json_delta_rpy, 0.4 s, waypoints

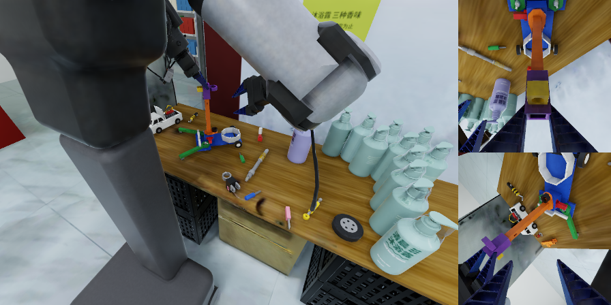R 334 -169 255, 19 76 -62, -62 -40 -68, 59. L 381 -18 278, 30 -40 -86, 80 60 0, 28. Camera -279 -440 585, 69 33 -64, 44 -90 1

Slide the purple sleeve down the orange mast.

{"right": {"position": {"x": 0.1, "y": -0.1, "z": 0.1}, "grip": 0.58}, "left": {"position": {"x": -0.9, "y": -0.7, "z": -111.9}, "rotation": {"roll": 0.0, "pitch": 0.1, "yaw": 0.0}, "grip": 0.00}}
